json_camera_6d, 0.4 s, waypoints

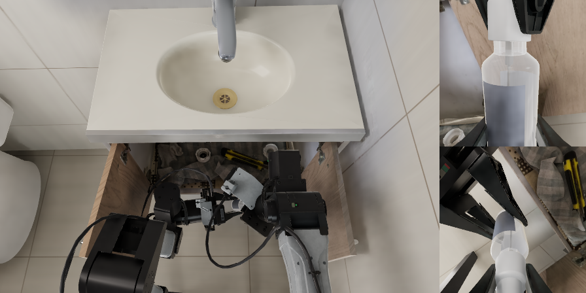R 72 134 701, -26 15 95, 56 -78 28, 21. L 46 146 773, 98 -11 14, 13 98 -15, 31. Camera 981, 0 -41 -91
{"right": {"position": [0.072, 0.134, 0.701], "rotation": [-0.784, -0.609, -0.118, 0.562, -0.778, 0.281], "gripper": 0.021}, "left": {"position": [0.046, 0.146, 0.773], "rotation": [0.125, -0.163, -0.979, 0.128, 0.981, -0.147], "gripper": 0.031}}

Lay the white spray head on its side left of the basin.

{"right": {"position": [0.070, 0.133, 0.693], "rotation": [-0.953, -0.138, -0.271, 0.089, -0.979, 0.186], "gripper": 0.009}, "left": {"position": [0.047, 0.148, 0.772], "rotation": [0.115, -0.168, -0.979, 0.115, 0.981, -0.155], "gripper": 0.020}}
